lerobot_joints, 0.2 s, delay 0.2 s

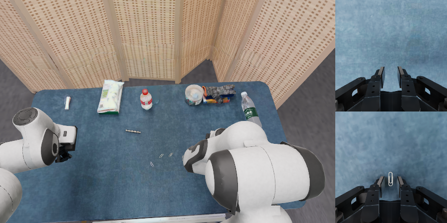R joints 12 9 -10 -165 15 174 -46, 338 -268 19, 0 0 -100, -22 -98 0, 24. L joints 7 -23 12 -161 7 138 54, 342 356 186, 0 0 -100, -100 -6 0, 24. Camera 32 -46 1084, 49 -2 -87, -2 -100 1
{"right_j1.pos": 11.8, "right_j2.pos": 9.1, "right_j3.pos": -10.5, "right_j4.pos": -165.1, "right_j5.pos": 15.2, "right_j6.pos": 173.7, "right_j7.pos": -46.2, "right_grip.pos": 28, "left_j1.pos": 6.5, "left_j2.pos": -23.4, "left_j3.pos": 11.8, "left_j4.pos": -161.0, "left_j5.pos": 6.9, "left_j6.pos": 137.7, "left_j7.pos": 53.6, "left_grip.pos": 28}

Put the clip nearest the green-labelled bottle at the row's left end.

{"right_j1.pos": 11.5, "right_j2.pos": 10.1, "right_j3.pos": -10.0, "right_j4.pos": -164.2, "right_j5.pos": 15.8, "right_j6.pos": 173.8, "right_j7.pos": -46.3, "right_grip.pos": 11, "left_j1.pos": 6.5, "left_j2.pos": -23.4, "left_j3.pos": 11.8, "left_j4.pos": -161.0, "left_j5.pos": 6.9, "left_j6.pos": 137.9, "left_j7.pos": 53.6, "left_grip.pos": 28}
